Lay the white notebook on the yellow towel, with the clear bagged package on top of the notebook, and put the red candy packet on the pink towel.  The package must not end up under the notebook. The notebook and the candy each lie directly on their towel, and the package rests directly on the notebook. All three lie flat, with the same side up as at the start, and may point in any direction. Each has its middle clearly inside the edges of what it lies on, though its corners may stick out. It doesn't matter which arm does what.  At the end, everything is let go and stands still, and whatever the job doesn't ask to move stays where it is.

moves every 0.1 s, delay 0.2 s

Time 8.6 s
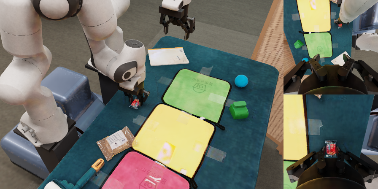C546 R492725449500600499410501543038e440570413 L535652478502600502414501552085e431568536

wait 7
R499497499
R499493499
R499482499
R499470499
R499455496
R498444492
R496446489497498500490
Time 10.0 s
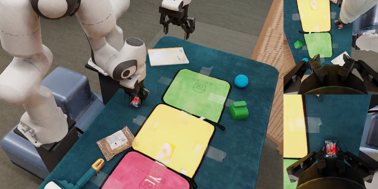C546 R493722452500600502410499544038e437568413 L535652478502600502414501552085e431568536

R494452487496498499490
R492468487496498499490
R491482488497498500490
R491492490
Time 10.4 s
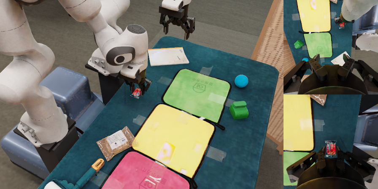C546 R494709452500600502411500545038e422563417 L535652478502600502414501552085e431568536

R492497493
R493498495
R494497495
R495497496
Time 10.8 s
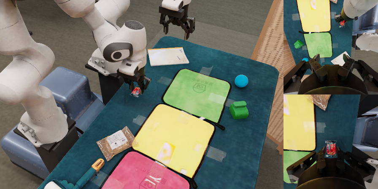C546 R493706450501600500410501544038e417562419 L535652478502600502414501552085e431568536

R497497496
R498497498
R499498499
hold
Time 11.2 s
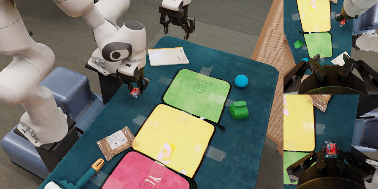C546 R492706449500600500410500543038e415562420 L535652478502600502414501552085e431568536

hold
hold
hold
hold
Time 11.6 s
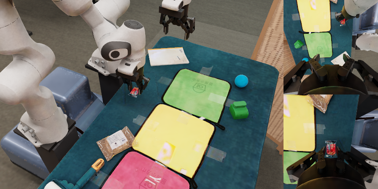C546 R492705449500600499410500543038e414562420 L535652478502600502414501552085e431568536

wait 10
R501501495
R502501488
R503501474
R503501461
R502500465
R502499461
R502497459
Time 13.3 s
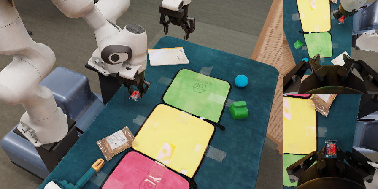C546 R492706443499600500410499544038e414562419 L535652478502600502414501552085e431568536

R502496453
R501495464499500497490
R501495462499500497490
R501495460499499497490
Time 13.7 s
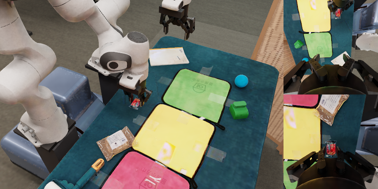C546 R493707431498600501410497544038e415561417 L535652478502600502414501552085e431568536

R502496454498499497490
R501496463498499497490
R501496461498499497490
R502496459498498497490
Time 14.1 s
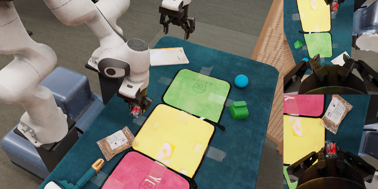C546 R494706420498600501410497544038e414561416 L535652478502600502414501552085e431568536

R502496453498498497490
R502496462498499498490
R502497460497499498490
R502497458497498498490
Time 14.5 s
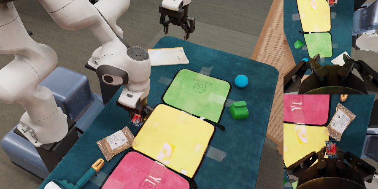C546 R494706409498600502411498545038e414561414 L535652478502600502414501552085e431568536

R503497453497498498490
R504498462498498498490
R506498461498498498490
R508499459498497499490
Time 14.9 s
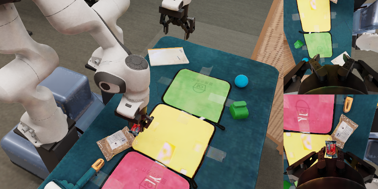C546 R493706397499600501411498545038e414561411 L535652478502600502414501552085e431568536

R509499454498497499490
R508500463
R508501461
R508501459
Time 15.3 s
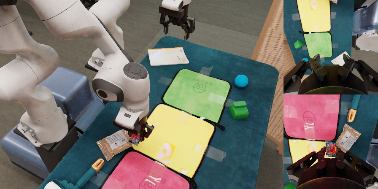C546 R494705385500600501411500545038e415561409 L535652478502600502414501552085e431568536

R508501453
R507501463
R507503461
R507505459
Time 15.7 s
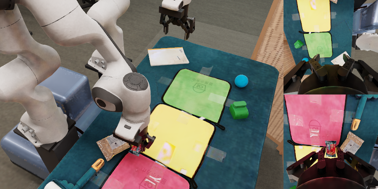C546 R495705374501600500411500545038e417562405 L535652478502600502414501552085e431568536

R507506454
R507510450
R507515448
R507518450
